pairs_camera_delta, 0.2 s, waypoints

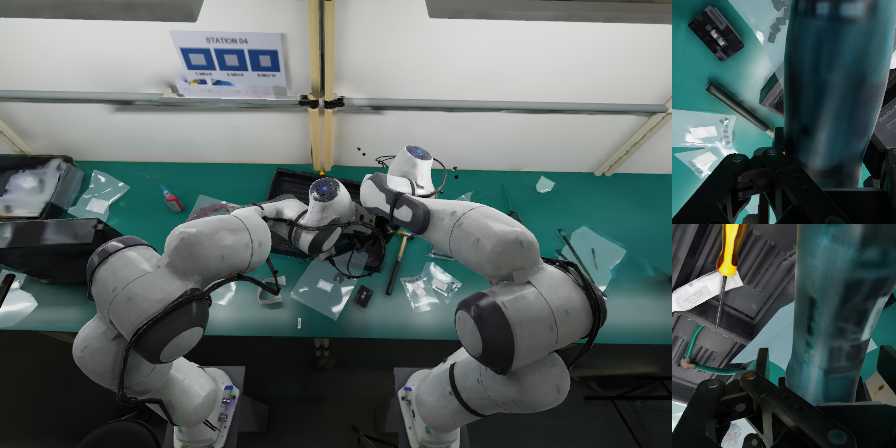R 98 30 1120, -30 58 75, 42 79 -45, 82. L 61 47 1113, 25 37 89, -42 -79 45, 58. Camera 1189, 2 -50 -87

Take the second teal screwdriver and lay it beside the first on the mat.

R: rotation rx=+0.0 ry=+0.1 rz=+0.1 grip=-40 | L: position x=-3 y=+0 z=-2 rotation rx=+0.2 ry=+0.0 rz=+0.1 grip=-40
